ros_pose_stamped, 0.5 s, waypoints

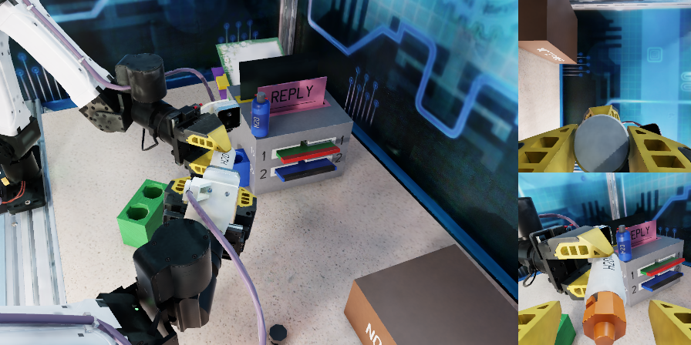R 292 -99 228, 50 87 1, 86 -49 -15, 63. L 329 -36 227, 42 -91 1, 0 1 100, 33. Camera 160 -514 658, 32 67 -67, 91 -41 3
right_pose: {position: {x: 0.2922, y: -0.0990, z: 0.2283}, orientation: {x: -0.635, y: -0.306, z: -0.584, w: 0.402}}
right_gripper: {position: 0.0627}
left_pose: {position: {x: 0.3290, y: -0.0356, z: 0.2268}, orientation: {x: 0.688, y: 0.153, z: 0.154, w: 0.693}}
left_gripper: {position: 0.0331}

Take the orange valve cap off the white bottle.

right_pose: {position: {x: 0.2922, y: -0.0990, z: 0.2284}, orientation: {x: -0.635, y: -0.307, z: -0.585, w: 0.401}}
right_gripper: {position: 0.0000}
left_pose: {position: {x: 0.3290, y: -0.0356, z: 0.2262}, orientation: {x: 0.688, y: 0.154, z: 0.153, w: 0.692}}
left_gripper: {position: 0.0000}
